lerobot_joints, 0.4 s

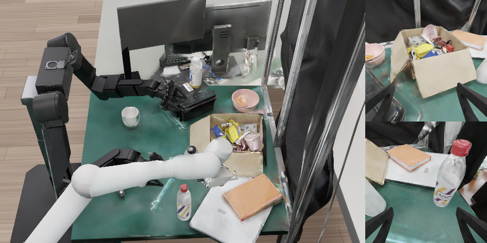R joints -9 37 27 -111 -23 -52 42, 456 -340 173, 86 -30 -42, -32 -95 2, 90. L joints 22 -12 -23 95 20 1 -40, 550 88 200, 87 -38 -33, -40 -92 0, 90. Camera 484 -1545 1769, 3 69 -72, 100 -4 0
{"right_j1.pos": -9.0, "right_j2.pos": 37.3, "right_j3.pos": 26.8, "right_j4.pos": -111.3, "right_j5.pos": -23.5, "right_j6.pos": -51.9, "right_j7.pos": 42.0, "right_grip.pos": 90, "left_j1.pos": 22.4, "left_j2.pos": -12.1, "left_j3.pos": -23.3, "left_j4.pos": 95.2, "left_j5.pos": 20.0, "left_j6.pos": 1.2, "left_j7.pos": -39.6, "left_grip.pos": 90}

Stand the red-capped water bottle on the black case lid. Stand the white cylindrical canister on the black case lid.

{"right_j1.pos": -9.2, "right_j2.pos": 36.1, "right_j3.pos": 26.0, "right_j4.pos": -109.1, "right_j5.pos": -23.0, "right_j6.pos": -53.2, "right_j7.pos": 40.4, "right_grip.pos": 94, "left_j1.pos": 24.9, "left_j2.pos": -10.2, "left_j3.pos": -27.3, "left_j4.pos": 89.6, "left_j5.pos": 21.6, "left_j6.pos": -4.3, "left_j7.pos": -36.7, "left_grip.pos": 92}
